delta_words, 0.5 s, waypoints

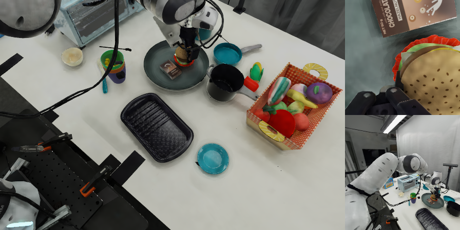R 44 650 596, -3 100 1, -43 -2 90, 63. Camera 691, -1 89 46, 100 1 0

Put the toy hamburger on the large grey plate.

R right 5 up 1 away 2 tipnear 1 cw 1 tipright 1 close 40
